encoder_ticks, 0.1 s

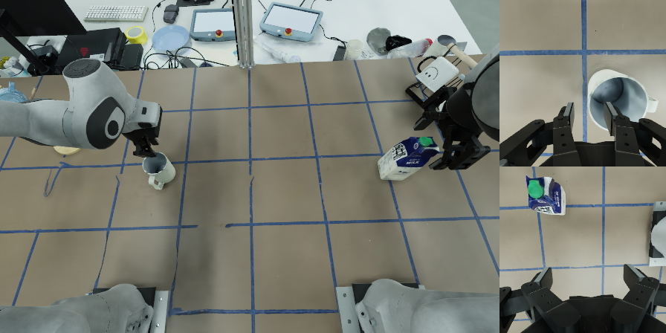R joints 0 -41 -1 -152 -1 109 44, 324 -375 347, -3 0 -100, -100 -1 3, 85. L joints -3 7 -4 -143 1 150 36, 470 310 130, 0 0 -100, -100 -1 0, 36. Camera 98 -24 780, 41 3 -91, -2 -100 -4
2053,1580,2039,321,2041,3290,2553,85,2019,2130,1997,424,2062,3754,2462,36

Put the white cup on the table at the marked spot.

2053,1580,2039,321,2041,3290,2553,85,2019,2156,1999,421,2067,3783,2459,36
